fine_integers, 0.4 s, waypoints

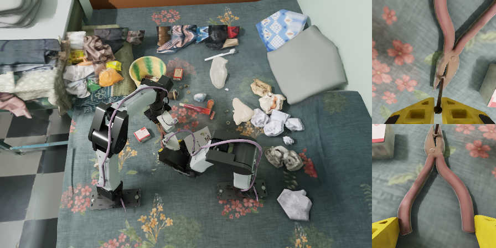R 213 29 13, 73 31 -61, 41 -91 2, 70. L 327 68 66, 0 0 -100, -62 78 0, 6. Camera -169 -22 981, 45 -3 -89, -7 -100 -1
21262,2876,1328,-26194,-5655,-12865,6958,32659,6765,6583,-10306,29638,15,600

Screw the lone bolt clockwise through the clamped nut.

21248,2676,1528,-26277,-5626,-12877,8958,32474,6979,6383,-10454,29699,185,0
